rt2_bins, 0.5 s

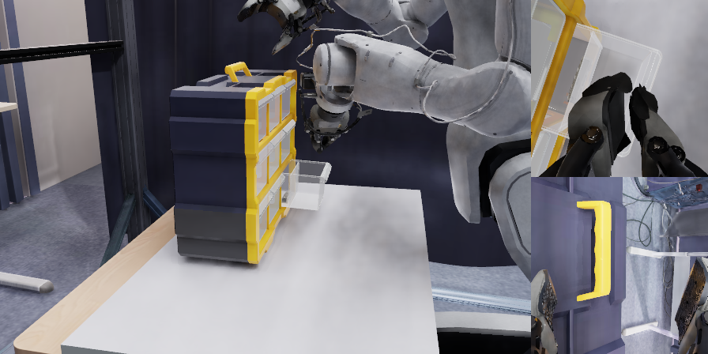R 433 0 396, 52 66 -54, 71 2 71, 91. L 312 -102 161, 23 -63 -74, -94 -34 -1, 0. Camera 162 1036 429, 23 -93 -29, -97 -24 0

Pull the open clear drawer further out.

0 128 128 128 128 128 128 64 145 121 92 128 129 126 255
